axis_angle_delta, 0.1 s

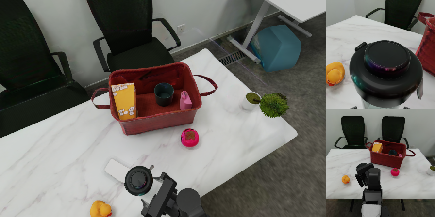R 232 -17 120, 91 16 -37, 19 -98 6, 73. Camera 158 5 775, 33 -39 -86, -76 -65 0

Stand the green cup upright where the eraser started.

position: -1.8 -0.7 3.4; rotation: 0.16 0.49 -0.85 11.0; gripper: 7.4
